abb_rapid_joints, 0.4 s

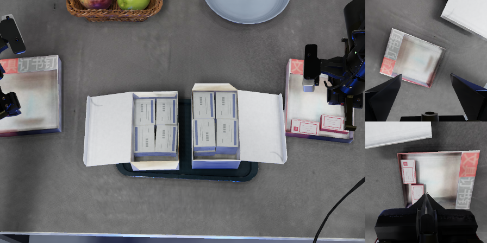R joints 2 109 85 -63 -3 -81, 364 -287 67, 1 5 -100, 99 -14 0, 0. L joints 4 104 87 -68 8 67, 355 300 116, 6 -16 -99, -89 -45 1, 87. Camera 2 -6 858, 37 0 -93, 1 -100 0
T_ROB_R: MoveAbsJ [1.7,109.1,84.7,-62.5,-2.9,-81.1], vmax, fine, tool0;
T_ROB_R: g_MoveTo 0.0;
T_ROB_L: MoveAbsJ [4.2,104.2,87.2,-68.2,8.4,66.7], vmax, fine, tool0;
T_ROB_L: g_MoveTo 87.1;

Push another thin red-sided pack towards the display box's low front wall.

T_ROB_R: MoveAbsJ [-1.5,110.6,86.1,-63.2,-3.3,-85.2], vmax, fine, tool0;
T_ROB_L: g_MoveTo 87.8;
